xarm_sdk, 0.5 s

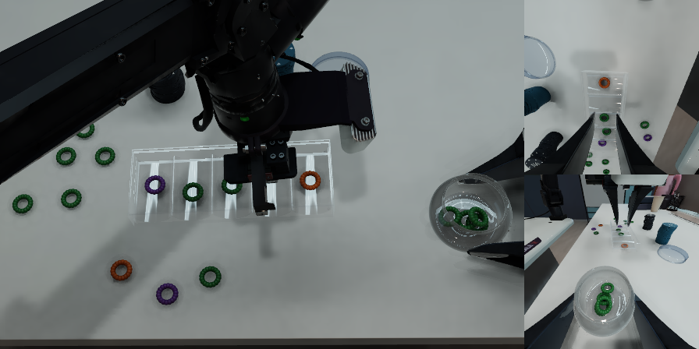R 291 -156 25, 1 94 -35, 100 -1 0, 74. L 334 41 66, 0 -10 -99, -100 -5 0, 30. Camera 5 3 685, 45 6 -89, 0 -100 -7
right.set_servo_cartesian([291.2, -155.9, 25.2, 179.8, -69.5, 89.9])
right.set_gripper_position(712)
left.set_servo_cartesian([333.7, 40.5, 66.0, 180.0, -5.9, -87.3])
left.set_gripper_position(295)

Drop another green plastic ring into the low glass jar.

right.set_gripper_position(317)
left.set_servo_cartesian([339.6, 74.1, 50.8, 179.4, 0.2, -88.5])
left.set_gripper_position(297)
